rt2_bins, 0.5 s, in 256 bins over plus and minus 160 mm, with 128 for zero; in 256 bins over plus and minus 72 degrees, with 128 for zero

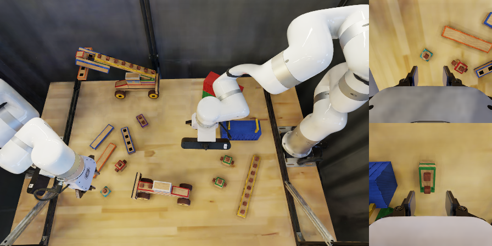R 75 -141 86, 27 -1 -96, 6 100 1, 49. L -149 268 155, 0 1 -100, 98 -18 0, 44. Camera -350 -63 988, 44 0 -90, -4 -100 -2

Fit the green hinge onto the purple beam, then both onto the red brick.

0 129 126 117 127 128 128 112 128 128 128 128 128 128 125
